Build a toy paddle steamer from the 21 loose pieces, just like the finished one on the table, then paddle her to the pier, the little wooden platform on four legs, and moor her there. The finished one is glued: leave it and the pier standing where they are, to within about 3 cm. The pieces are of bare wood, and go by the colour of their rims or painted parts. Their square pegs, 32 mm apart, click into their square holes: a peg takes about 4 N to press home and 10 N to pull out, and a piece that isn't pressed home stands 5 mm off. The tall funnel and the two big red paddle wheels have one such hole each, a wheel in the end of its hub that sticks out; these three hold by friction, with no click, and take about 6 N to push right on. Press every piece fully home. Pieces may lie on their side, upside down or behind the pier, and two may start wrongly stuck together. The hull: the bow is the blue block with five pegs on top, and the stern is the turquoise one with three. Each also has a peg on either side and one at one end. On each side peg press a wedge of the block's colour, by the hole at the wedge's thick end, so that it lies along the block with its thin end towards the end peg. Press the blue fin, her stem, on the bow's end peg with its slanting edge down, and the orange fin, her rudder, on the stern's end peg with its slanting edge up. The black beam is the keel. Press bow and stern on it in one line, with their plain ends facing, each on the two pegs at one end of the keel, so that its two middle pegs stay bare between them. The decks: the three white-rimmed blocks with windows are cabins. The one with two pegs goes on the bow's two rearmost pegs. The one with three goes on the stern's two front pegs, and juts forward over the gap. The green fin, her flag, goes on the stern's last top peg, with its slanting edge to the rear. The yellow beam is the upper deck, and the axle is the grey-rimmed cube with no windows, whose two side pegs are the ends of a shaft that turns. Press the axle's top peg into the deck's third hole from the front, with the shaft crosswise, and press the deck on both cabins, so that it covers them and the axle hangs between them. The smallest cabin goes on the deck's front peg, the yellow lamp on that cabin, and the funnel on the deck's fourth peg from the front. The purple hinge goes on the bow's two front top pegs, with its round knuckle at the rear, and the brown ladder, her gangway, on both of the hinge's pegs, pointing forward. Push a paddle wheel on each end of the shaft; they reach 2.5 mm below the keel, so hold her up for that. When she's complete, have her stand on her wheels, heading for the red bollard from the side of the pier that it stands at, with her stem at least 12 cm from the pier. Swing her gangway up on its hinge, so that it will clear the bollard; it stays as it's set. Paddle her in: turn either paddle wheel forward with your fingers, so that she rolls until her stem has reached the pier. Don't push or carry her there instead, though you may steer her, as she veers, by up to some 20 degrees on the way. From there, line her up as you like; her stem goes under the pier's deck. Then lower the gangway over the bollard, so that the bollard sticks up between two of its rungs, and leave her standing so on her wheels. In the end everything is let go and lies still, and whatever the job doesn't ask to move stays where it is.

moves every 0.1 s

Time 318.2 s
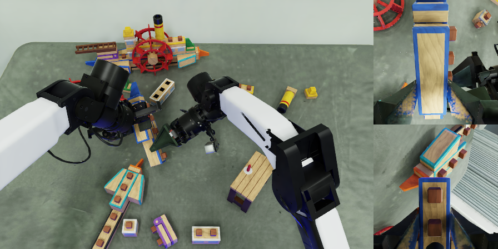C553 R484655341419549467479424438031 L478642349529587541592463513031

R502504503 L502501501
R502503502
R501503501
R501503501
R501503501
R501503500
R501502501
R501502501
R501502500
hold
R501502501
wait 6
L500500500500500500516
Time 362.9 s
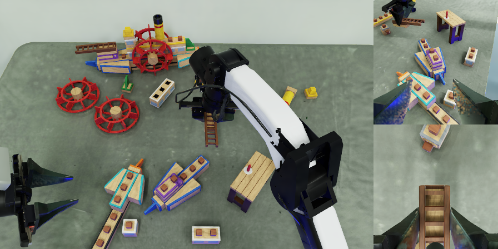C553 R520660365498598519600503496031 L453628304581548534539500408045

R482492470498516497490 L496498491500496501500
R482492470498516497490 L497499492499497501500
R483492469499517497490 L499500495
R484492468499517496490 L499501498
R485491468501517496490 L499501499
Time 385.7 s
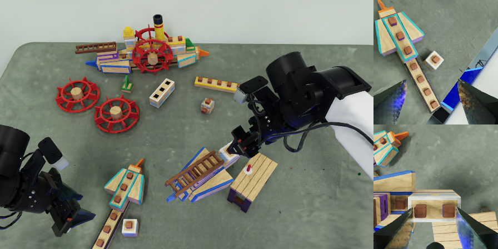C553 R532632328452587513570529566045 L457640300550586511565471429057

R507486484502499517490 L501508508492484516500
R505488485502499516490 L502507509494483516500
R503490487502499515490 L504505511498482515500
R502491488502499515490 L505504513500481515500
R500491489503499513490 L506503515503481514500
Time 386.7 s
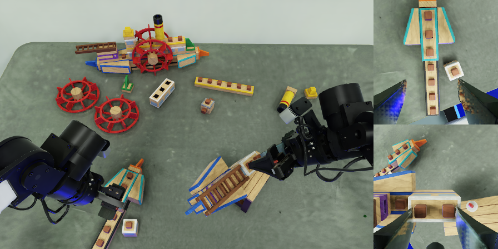C553 R539631319433572519563541566045 L463644306512597521593497463057

R495491494502499508490 L501505507503496502500
R496490494502498508490 L500507506502498502500
R496491494501498508490 L500506505
R494491496501498507490 L500506505
R493491497501498506490 L500507505
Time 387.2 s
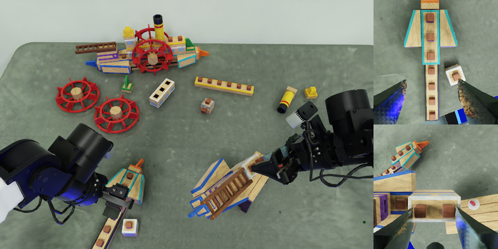C553 R540630318431569520561543566045 L463646307510597522593498464057

R493491497501498506490 L500505505
R493491497501498506490 L499502504
R493491497501498506490 L499501504
R495493498500499504490 L499501503
R498497499 L499501504
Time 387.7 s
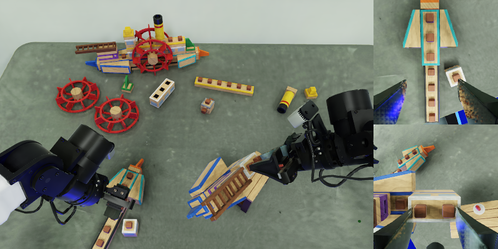C553 R539629318427566519558544568045 L463647307510597522593499464057

L499501504
L499501503
hold
hold
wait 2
L500510502
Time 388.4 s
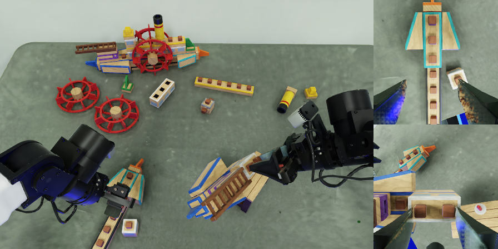C553 R538628317427566519558545568045 L463647308509597524594500465057

L501520505
L502525507
L503525508
L504523508
L504520508
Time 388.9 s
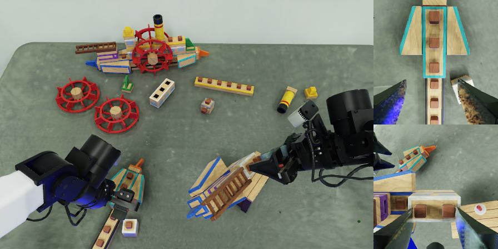C553 R538628317427566519558545568045 L463660311508597523594500466057

L504517507
L504515505
L503509503
L502508503
L502508503
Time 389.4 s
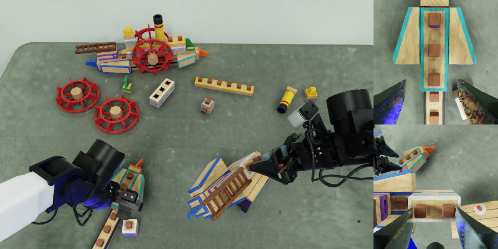C553 R538628317427566519558545568045 L464665313509597524594500466057

L502507502
L503506502
L502507501
L502507501
L502506501
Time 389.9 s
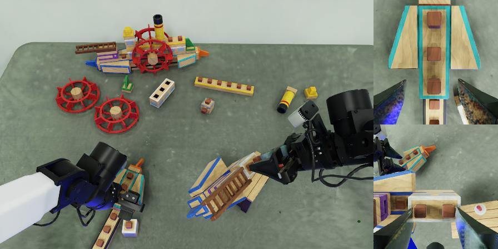C553 R538628317427566519558545568045 L464669313508597524594500466057

L502506502
L502504500
L502502500
L502501499
L502501499
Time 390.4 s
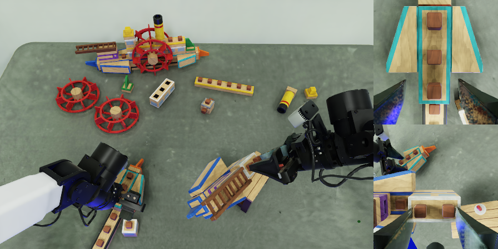C553 R538628317427566519558545568045 L464670314508597524594500466057

hold
hold
L501500499500501499460
L501500499500500499460
L500499500500500499460
L500499500500500500470
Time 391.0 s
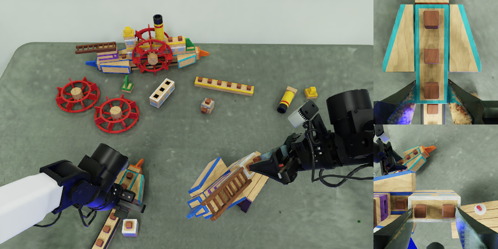C553 R538628317427566519558545568045 L464671314509597524594499465031

L500499500500500500470
L500499500500500500470
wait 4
L501486502
L501474502
L505465510500497499490
L507463516499493500490
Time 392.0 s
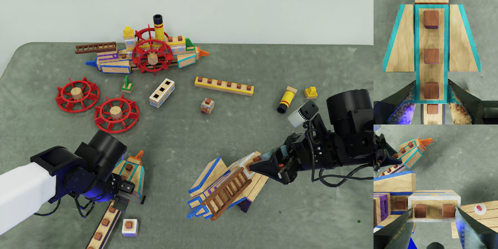C553 R538628317427566519558545568045 L466660316510597524594499467031

L510472523499489500490
L509482526499487501490
L510490529499485501490
L511491532499484501490
L512495533499483501490
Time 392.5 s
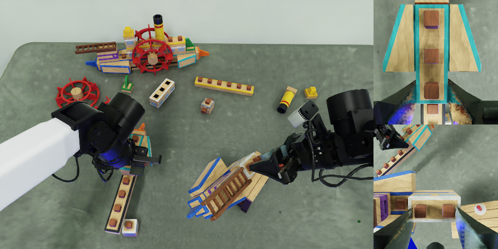C553 R538628317427566519558545568045 L473652330505597523599498486031

L512499533500483501490
L511504533500483502490
L511506534500483502490
L510508532500483501490
L509511529501484501490
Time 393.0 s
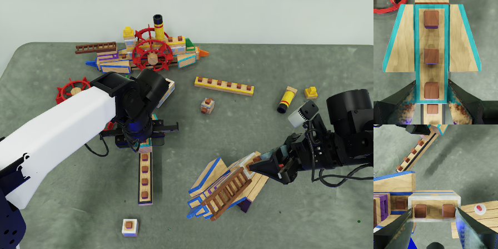C553 R538628317427566519558545568045 L479653344500597523600498508031

L506513525501485502490
L505514523501487502490
L504514519501489502490
L503514517501490502490
L501514514501491502490
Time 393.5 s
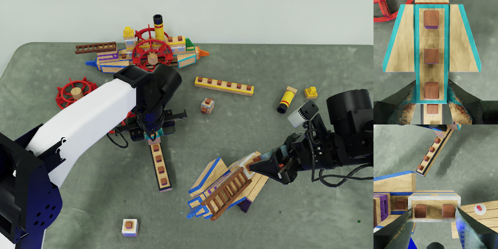C553 R538628317427566519558545568045 L483658354496597523597498526031

L499515511501493502490
L498510507501495502490
L498509506501497502490
L498510506501498502490
L497510505
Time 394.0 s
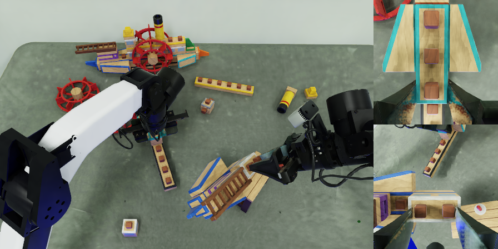C553 R538628317427566519558545568045 L484663356494597522595499531031

L497510504
L496511503
L496510503
L496510503
L497510503
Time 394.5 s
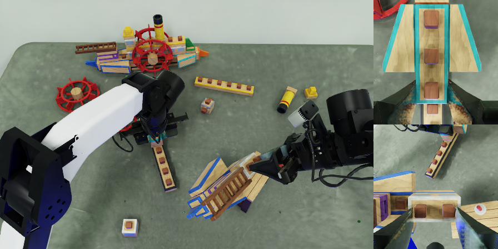C553 R538628317427566519558545568045 L484665356494597523595499531031

L496509502
L497506502
L497504503
L497504503
L497504503
L497504503
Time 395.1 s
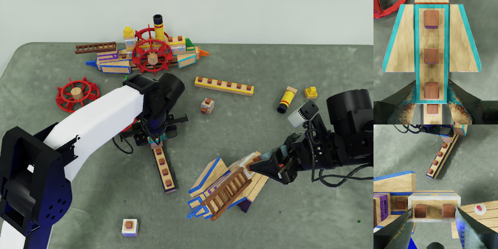C553 R538628317427566519558545568045 L484667356493597523595499531031

L497503502
L498501501
hold
hold
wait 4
L500502500
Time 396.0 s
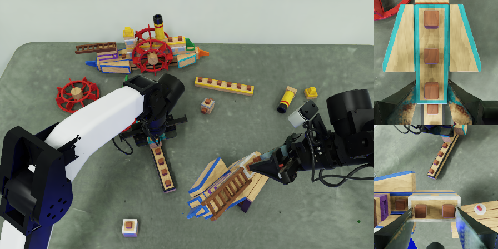C553 R538628317427566519558545568045 L483668356492597523595500532031

L500505500
L500505501
L501505501
L500507500
L500506500
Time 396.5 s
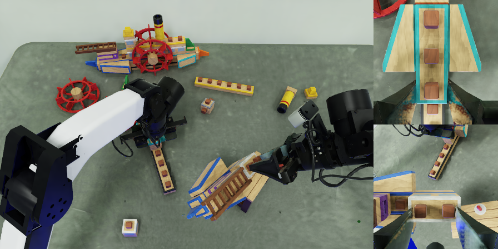C553 R538628317427566519558545568045 L483670356492597523595500532031

L501503500
hold
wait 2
L500501500500500499516
L501500500500500499516
L500500500500500500513
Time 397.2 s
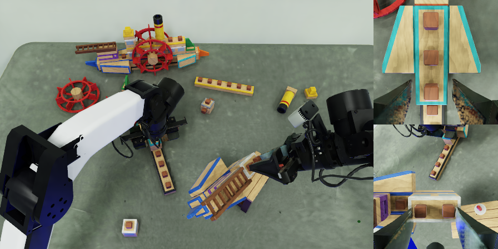C553 R538628317427566519558545568045 L483671357492597524595500532044

hold
hold
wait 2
R495499505502496497490 L502488497
R490497509503492494490 L504475495
R486499512505488491490 L501466490499504497500
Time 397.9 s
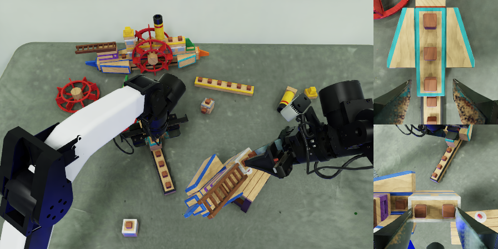C553 R535627320428567515555542573045 L484665356493597523595500532045

R485501513505487489490 L496464486499507495500
R489503510504490490490 L495473488498507495500
R487504509505488490490 L491481486498511493500
R483505511506485488490 L487485483497516490500
R478507511506482487490 L488482483500519488500
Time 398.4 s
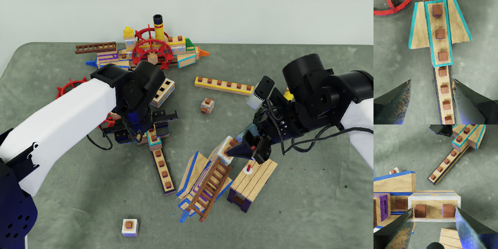C553 R528626325434575507544530585045 L480654349505598521598491519045

R479508510506482487490 L490482485503519487500
R479510507506482487490 L492486483504519488500
R479512506507482487490 L493488483505520487500
R478513504506481487490 L493489482507520488500
R478514503506481487490 L494489482509520488500
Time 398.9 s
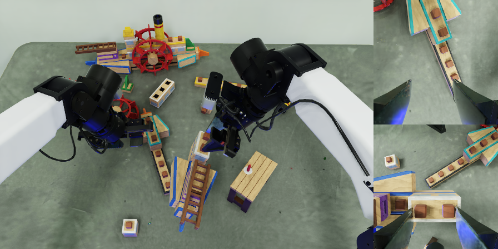C553 R513629330448585497518514597045 L473648339530593521595472490045

R479517501506481488490 L494490482510519488500
R479518499506481488490 L496491481511519488500
R479519498506481488490 L497491481512518489500
R480520497506481487490 L498491481514518490500
R483521496506482488490 L498492483514516491500
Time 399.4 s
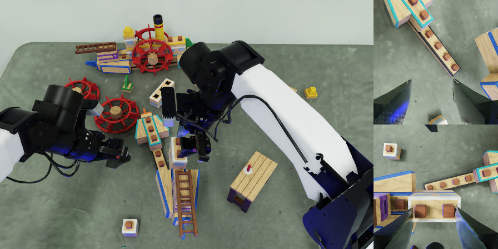C553 R500636330462592492489504599045 L468645329549583525584462462045

R486522495505484489490 L499493484513515491500
R489520496504486490490 L500494486512513492500
R491519497504488491490 L501494487512512493500
R495519498504491492490 L502495489511510494500
R498518499503493493490 L502495490510509495500
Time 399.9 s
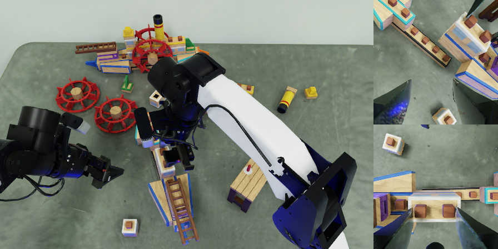C553 R493643328471595490470501595045 L467644323560575528573462444045

R501513501502496494490 L502495494507507496500
R503514502501498495490 L503495495506506496500
R504514503501499496490 L503496494506506496500
R504513502501499496490 L502496495506505497500
R504512502501500496490 L502496495506505497500
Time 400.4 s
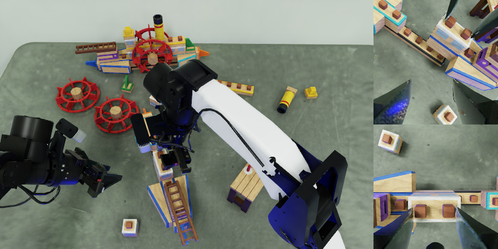C553 R491646329472596490468500595045 L467644320564571529569463437045

R504512502501500496490 L502496495506505496500
R505511502501500496490 L503496496505505496500
R505511502501499496490 L503496498504504497500
R505512502501499496490 L503496499503502498500
R505510501501500496490 L503496499502502498500
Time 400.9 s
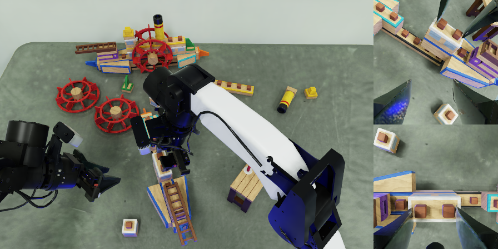C553 R491649330472596490468500595045 L466644319566569530566465434045

R506508501501500496490 L503496500502502498500
R506506501501500496490 L503497499502502498500
R506504500501500496490 L502497500
R506504500501500496490 L501498500
R506504500501500496490
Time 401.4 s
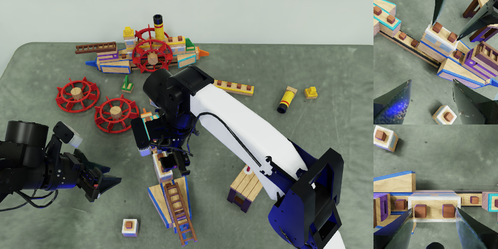C553 R491651330473596491468500595045 L467643318568567529565465432045

R505503500501499497490
R503502499
R502501499
hold
hold
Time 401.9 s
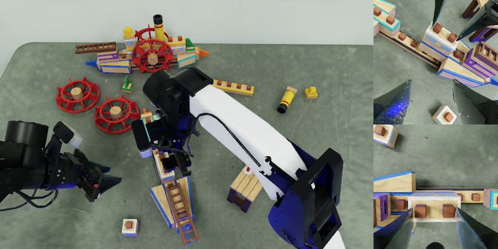C553 R492651330475597491467500595045 L467643319568567529564465432045

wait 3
R500503499
R500505498499501500490
R499505500
R499504501
R498504501
